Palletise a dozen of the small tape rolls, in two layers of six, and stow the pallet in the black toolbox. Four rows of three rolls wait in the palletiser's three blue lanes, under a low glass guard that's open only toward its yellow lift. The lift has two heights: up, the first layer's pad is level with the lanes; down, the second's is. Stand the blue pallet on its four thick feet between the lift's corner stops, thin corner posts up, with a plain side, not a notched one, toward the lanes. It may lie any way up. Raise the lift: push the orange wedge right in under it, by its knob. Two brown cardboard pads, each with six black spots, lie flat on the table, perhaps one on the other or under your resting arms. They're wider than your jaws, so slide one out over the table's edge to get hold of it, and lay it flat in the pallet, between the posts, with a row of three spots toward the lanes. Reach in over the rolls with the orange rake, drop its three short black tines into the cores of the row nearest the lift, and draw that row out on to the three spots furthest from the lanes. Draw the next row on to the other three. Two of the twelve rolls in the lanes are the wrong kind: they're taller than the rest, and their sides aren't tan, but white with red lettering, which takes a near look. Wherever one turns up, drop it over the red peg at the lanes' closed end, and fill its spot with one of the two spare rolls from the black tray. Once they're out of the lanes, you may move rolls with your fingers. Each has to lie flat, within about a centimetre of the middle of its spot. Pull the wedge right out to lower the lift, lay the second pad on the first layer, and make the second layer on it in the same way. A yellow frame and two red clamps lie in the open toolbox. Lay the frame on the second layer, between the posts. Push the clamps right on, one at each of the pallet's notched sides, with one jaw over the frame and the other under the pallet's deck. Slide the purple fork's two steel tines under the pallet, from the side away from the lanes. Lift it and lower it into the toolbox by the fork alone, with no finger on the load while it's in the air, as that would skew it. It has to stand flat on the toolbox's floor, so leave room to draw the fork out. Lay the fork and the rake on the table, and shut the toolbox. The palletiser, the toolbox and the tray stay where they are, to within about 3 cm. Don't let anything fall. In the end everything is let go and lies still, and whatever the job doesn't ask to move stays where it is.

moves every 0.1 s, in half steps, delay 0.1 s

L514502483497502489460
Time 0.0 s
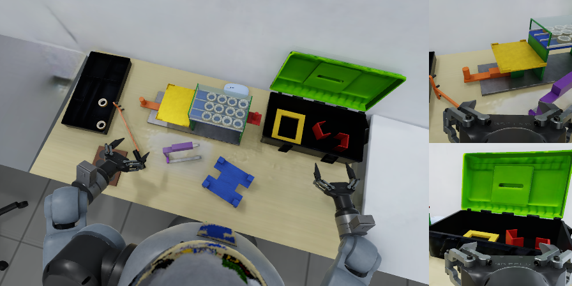C572 R598709302498526597600500502104e550690154 L431709317539556573587503451104e411677172

L526504467493506477460
L532508453489506470460e483456472
L536508447488506466464e475444466
L542514444486506467476
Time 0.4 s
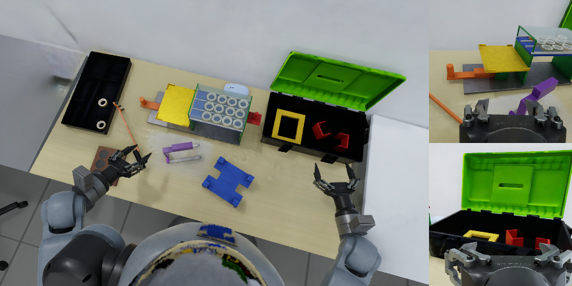C572 R598709302498526597600500502104e550690154 L438708311552551569584484448057e411673169

L546510445487504464487
L528506467492500479500e484460480
L529506471490498480500e470452482
L547504455485502471500
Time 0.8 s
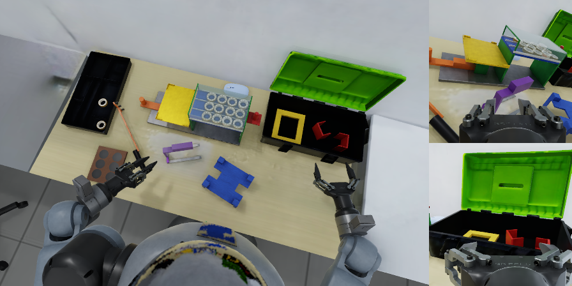C572 R598709302498526597600500502104e550690154 L445709302563543564577463448039e410665164

L549506454480498466500
L544506458478496467500e490464486
L543504462478496467500e474458489
L539510461474496470500
